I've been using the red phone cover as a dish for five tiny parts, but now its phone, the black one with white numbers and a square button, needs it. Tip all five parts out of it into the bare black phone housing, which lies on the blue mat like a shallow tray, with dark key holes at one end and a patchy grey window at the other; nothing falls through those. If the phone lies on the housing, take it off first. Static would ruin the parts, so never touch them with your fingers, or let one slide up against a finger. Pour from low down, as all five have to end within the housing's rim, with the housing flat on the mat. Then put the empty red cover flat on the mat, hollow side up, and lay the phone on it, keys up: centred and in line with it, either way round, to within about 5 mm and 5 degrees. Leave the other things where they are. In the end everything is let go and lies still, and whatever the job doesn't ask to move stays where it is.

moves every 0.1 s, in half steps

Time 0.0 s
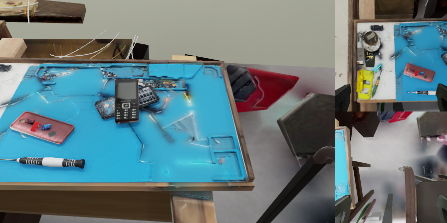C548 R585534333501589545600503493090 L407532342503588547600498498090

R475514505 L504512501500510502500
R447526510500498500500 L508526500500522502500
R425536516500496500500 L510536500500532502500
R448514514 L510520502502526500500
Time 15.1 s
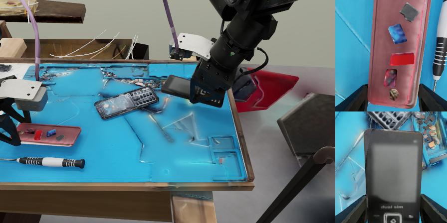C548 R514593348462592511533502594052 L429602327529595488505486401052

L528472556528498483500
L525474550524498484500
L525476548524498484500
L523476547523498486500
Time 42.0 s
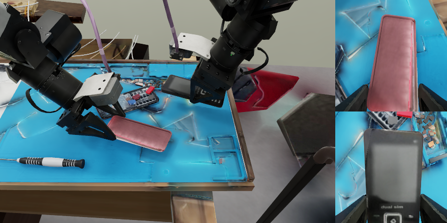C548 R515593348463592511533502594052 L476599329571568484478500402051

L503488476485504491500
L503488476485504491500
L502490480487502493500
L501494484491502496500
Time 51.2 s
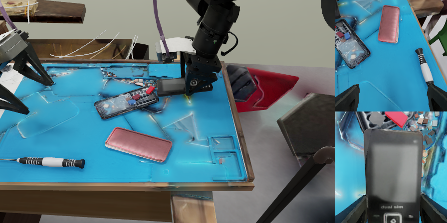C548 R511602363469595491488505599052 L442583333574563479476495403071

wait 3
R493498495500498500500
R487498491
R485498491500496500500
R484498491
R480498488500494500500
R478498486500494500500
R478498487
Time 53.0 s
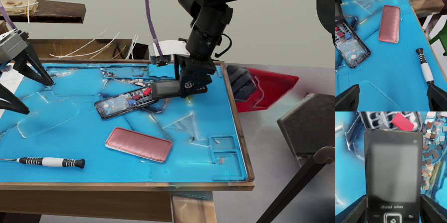C548 R507603361469595491485505599052 L442583333574563479476496403071

R495498497
hold
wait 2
R509464504
R515432509500504500500
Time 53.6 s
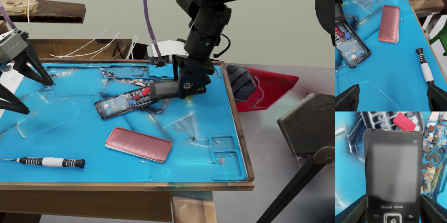C548 R507602360470595490484506599052 L442583333574563479476496403071

R509420498502512502500
R499418485505518503500
R494436460505532505500
R488452447509542506500
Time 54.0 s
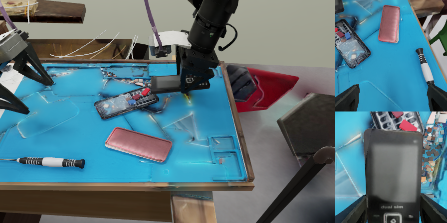C548 R508595355469595491493507600052 L442583333574563479476496403071

R478466447511546506500
R473470464515544507500
R474470489519542508500
R484470511519534508500
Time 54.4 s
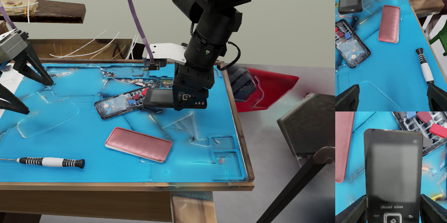C548 R505595344468595496511508599052 L442583333574563479476496403071

R489470514517530505500
R489472512517526505500
R491472504515522505500
R489472502515520505500
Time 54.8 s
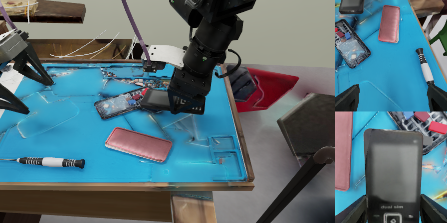C548 R504595341467595501521506598052 L442583333574563479476496403071

R489470506515520505500
R490470508517520505500
R493472507515518505500
R494472511515514505500
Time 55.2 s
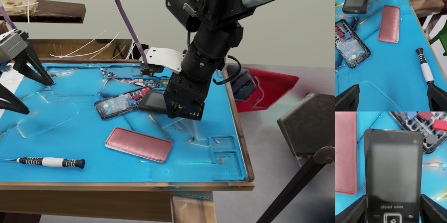C548 R503594339467594504527505596052 L442583333574563479476496403071

R494470519515512505500
R494472521515508505500
R494472521515506505500
R496472520513504505500
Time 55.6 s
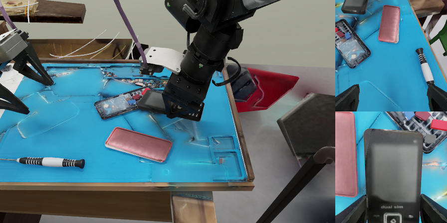C548 R503594339467594506531505595052 L442583333574563479476496403071

R496472520514504503500
R496474518512502502500
R497484514508502502500
R496494507
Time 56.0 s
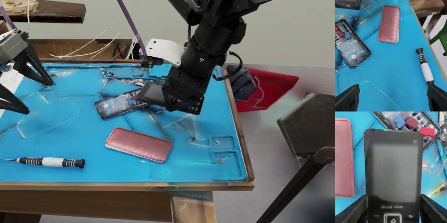C548 R502591341466593511532500595052 L442583333574563479476496403071

R497498504
hold
hold
R477506481
R457514461
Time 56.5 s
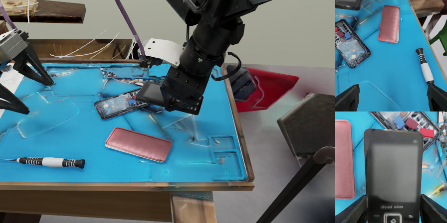C548 R501591340466593512532499595052 L442583333574563479476496403071

R451518451
R452526442498500498500
R462526447
R464524454
